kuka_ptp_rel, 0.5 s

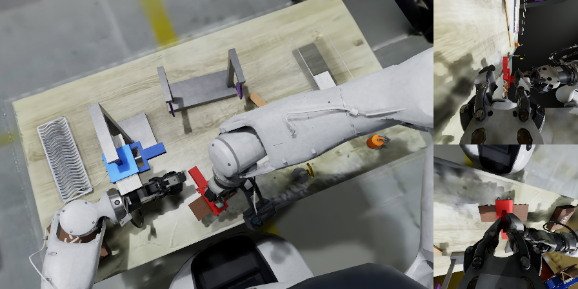R joints 25 -64 -43 -108 -116 -33 -32, 294 -54 115, -19 24 -95, -21 94 28, 6. L joints 64 -65 -55 -76 -14 -10 -62, 378 19 90, 4 -95 -29, -7 -30 95, 38. Camera 219 -15 908, 24 -11 -96, -40 -91 0

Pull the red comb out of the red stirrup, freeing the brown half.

R: PTP_REL {A1 0.01, A2 -0.02, A3 -0.06, A4 -0.05, A5 0.11, A6 0.03, A7 0.05}
R: GRIP(0.0)
L: PTP_REL {A1 -0.45, A2 -2.30, A3 1.08, A4 1.30, A5 1.18, A6 -0.07, A7 1.31}
L: GRIP(39.2)
